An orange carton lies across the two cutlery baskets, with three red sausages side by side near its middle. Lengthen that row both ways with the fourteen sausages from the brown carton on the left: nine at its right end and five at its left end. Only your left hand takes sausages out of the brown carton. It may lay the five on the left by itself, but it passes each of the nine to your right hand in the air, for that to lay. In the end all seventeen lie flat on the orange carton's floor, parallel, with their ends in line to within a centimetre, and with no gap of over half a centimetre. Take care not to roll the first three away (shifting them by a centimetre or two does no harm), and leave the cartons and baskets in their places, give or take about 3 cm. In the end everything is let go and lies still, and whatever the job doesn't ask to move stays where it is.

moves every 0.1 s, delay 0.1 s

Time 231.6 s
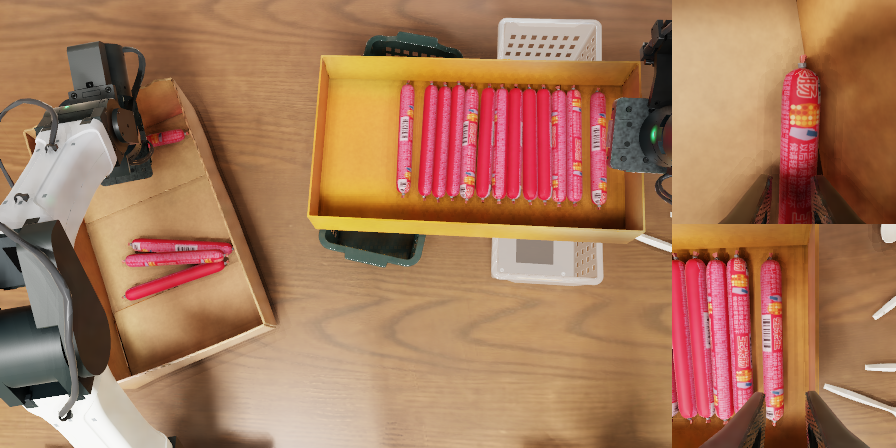C576 R564675310502594534600501491020 L405716326467591524482469593021

L504507502499503498500
L504504502499503498500
L504504501499503498500
L504504501499503498500
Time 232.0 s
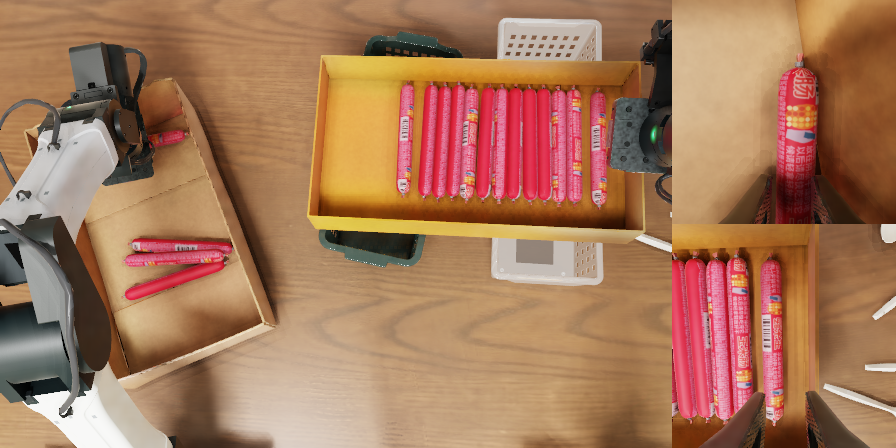C576 R564675310502594534600501491020 L405717327467591524482469593021

L504504501499503498500
L504504501499503498500
L503503501
L502500501
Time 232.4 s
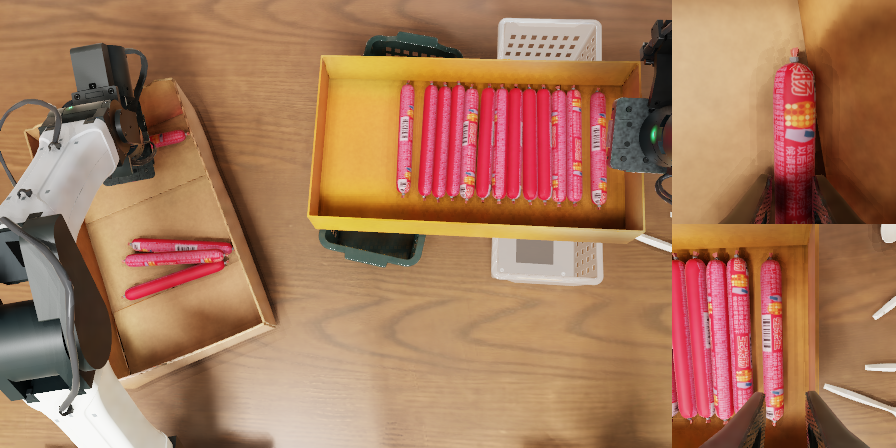C576 R564675310502594534600501491020 L406718327468592524483470594021

hold
hold
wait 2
L501498497496500499500
L503496493491500499500
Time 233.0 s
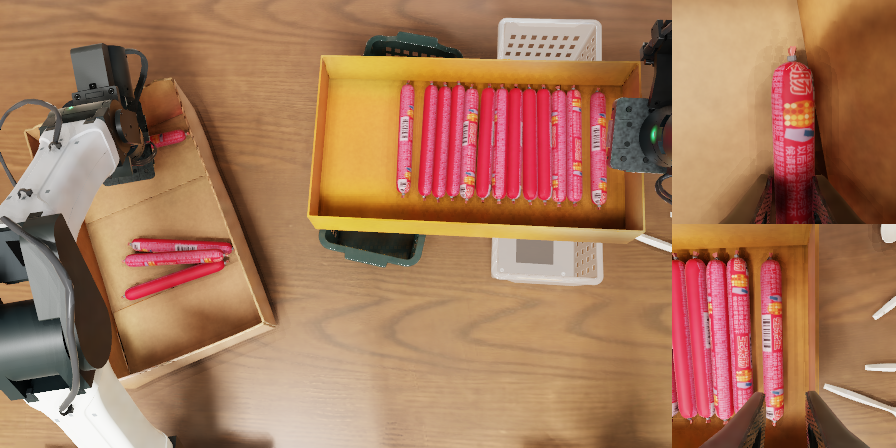C576 R564675310502594534600501491020 L406718327469592523484471594020

L503496493490500499500
L501495496492500500500
L501495499494500500500
L501494499494501500500
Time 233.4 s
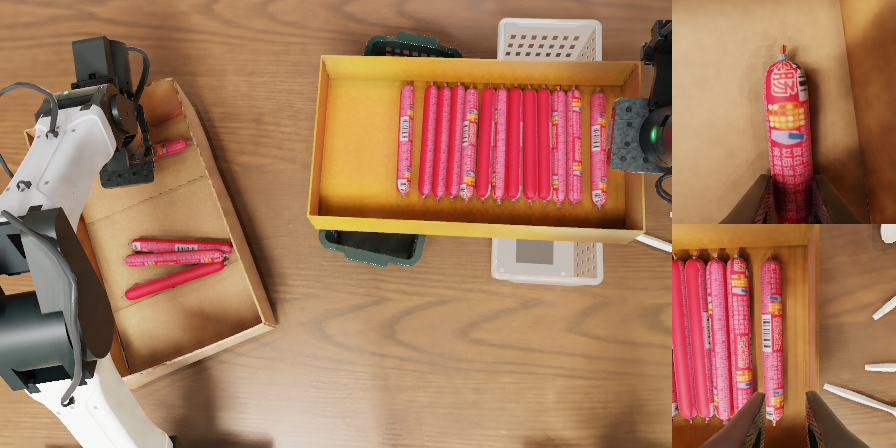C576 R564675310502594534600501491020 L407718322472595511483484597020

L501494499494501500500
L501494498494501501500
L500495501497501502500
L499495504
